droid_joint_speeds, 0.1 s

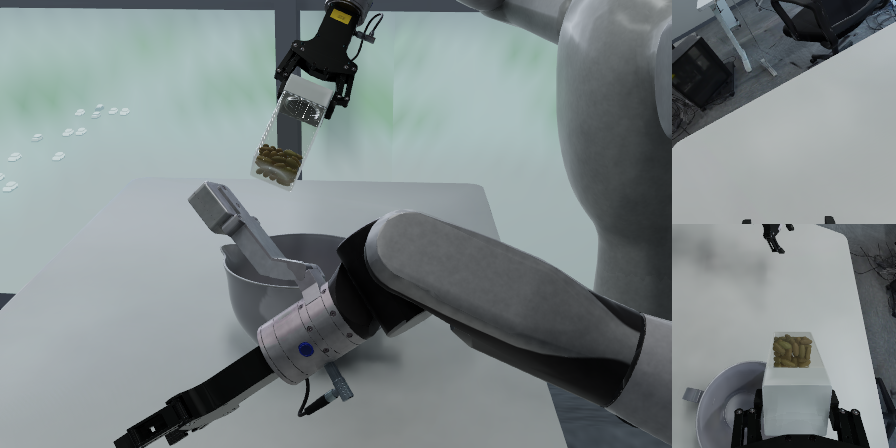R joints 101 70 -83 -116 49 34 51, 401 -98 357, 29 67 -68, 93 -4 36, 57. L joints 2 32 -7 -114 5 54 -29, 491 355 143, 80 -1 -60, -28 -89 -35, 69. Camera 288 1036 568, 7 -95 -32, -100 -7 0

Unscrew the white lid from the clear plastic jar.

[0.00, 0.00, 0.00, 0.00, 0.00, 0.00, 0.00, 0.76, -0.26, 0.45, 0.87, 0.03, 0.74, -0.13, 0.47, 0.00]
